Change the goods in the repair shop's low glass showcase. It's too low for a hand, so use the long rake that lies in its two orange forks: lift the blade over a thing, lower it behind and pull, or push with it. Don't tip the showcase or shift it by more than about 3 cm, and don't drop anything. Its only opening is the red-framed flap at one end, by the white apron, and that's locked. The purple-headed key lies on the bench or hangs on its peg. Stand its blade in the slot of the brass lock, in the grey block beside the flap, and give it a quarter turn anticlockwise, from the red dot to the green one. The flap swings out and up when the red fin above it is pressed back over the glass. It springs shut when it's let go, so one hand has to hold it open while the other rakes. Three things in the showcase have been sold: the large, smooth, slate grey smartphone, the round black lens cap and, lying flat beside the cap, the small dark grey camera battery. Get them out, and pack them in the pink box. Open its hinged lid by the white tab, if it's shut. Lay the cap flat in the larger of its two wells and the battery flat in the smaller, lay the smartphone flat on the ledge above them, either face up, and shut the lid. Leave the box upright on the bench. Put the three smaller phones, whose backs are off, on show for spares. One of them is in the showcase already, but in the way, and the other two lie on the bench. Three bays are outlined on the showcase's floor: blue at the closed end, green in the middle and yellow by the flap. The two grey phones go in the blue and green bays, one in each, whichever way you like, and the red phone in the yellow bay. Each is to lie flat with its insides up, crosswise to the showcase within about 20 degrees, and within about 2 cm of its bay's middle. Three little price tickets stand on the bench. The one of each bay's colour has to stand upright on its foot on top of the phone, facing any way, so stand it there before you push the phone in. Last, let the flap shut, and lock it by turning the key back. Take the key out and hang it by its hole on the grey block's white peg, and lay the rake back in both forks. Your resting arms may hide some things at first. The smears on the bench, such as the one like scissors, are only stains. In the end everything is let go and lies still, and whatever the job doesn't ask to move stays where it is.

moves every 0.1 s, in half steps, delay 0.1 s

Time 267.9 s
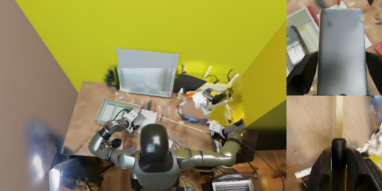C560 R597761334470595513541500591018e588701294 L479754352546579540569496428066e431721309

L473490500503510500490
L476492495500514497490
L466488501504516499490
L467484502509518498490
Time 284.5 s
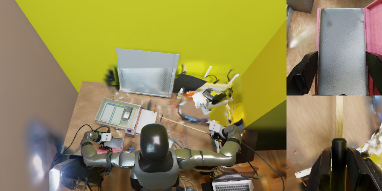C560 R597761334470595513541500591018e588701294 L439780327559580495494498400066e427720296

L499502496
L499502496
hold
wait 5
L499502498500500500514
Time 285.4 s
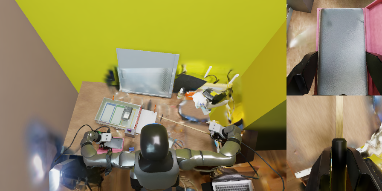C560 R597761334470595513541500591018e588701294 L439780327559580495494498400066e427719296

L499500498500500500506
hold
hold
hold
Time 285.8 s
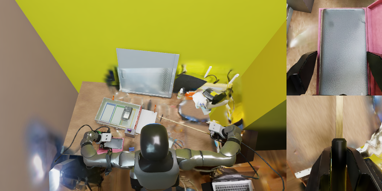C560 R597761334470595513541500591018e588701294 L439780327559580495494498400072e427719296

hold
L500480497
L502460499
L504448502
L508444511
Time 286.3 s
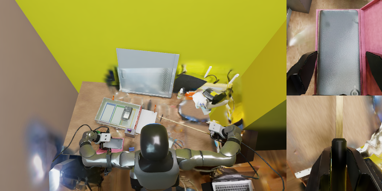C560 R597761334470595513541500591018e588701294 L438776326558581493494496400072e427715295

L507462510
L507482510
L506496508
L502498509
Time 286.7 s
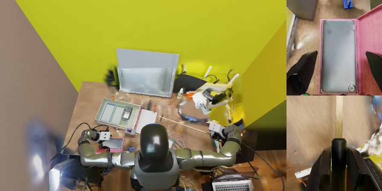C560 R597761334470595513541500591018e588701294 L439770326559580493493496400072e427710295

L500498507
L500498507
L500498507
L500498507
L500498507
L500498507
L500498507
L500498507
L501498504
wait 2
